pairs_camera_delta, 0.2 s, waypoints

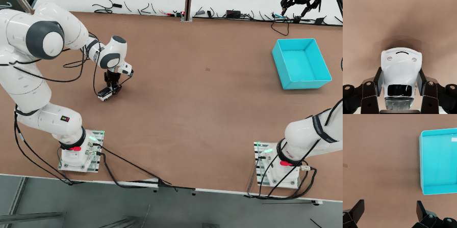R 555 -454 935, -2 46 89, 100 8 -2, 88. L -364 -141 1225, -32 63 71, 66 68 -31, 51. Camera 1085, 0 -41 -91

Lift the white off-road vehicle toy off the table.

L: position x=+0 y=+0 z=+0 rotation rx=+0.0 ry=+0.0 rz=+0.0 grip=-40
